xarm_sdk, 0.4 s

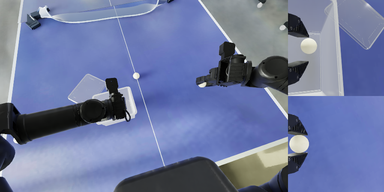R 419 -385 119, 34 -1 -94, -39 -91 -13, 39. L 437 102 50, 30 24 -92, 0 -97 -26, 54. Camera 148 12 747, 41 -12 -91, -27 -96 0
right.set_servo_cartesian([418.8, -385.2, 118.6, -172.4, -18.4, -25.4])
right.set_gripper_position(306)
left.set_servo_cartesian([436.6, 101.8, 49.8, -164.5, -17.0, -4.7])
left.set_gripper_position(423)

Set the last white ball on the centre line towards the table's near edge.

right.set_servo_cartesian([419.6, -451.2, 108.2, -174.3, -20.9, -29.2])
right.set_gripper_position(275)
left.set_servo_cartesian([448.9, 115.3, 24.9, -163.4, -17.3, -4.6])
left.set_gripper_position(275)
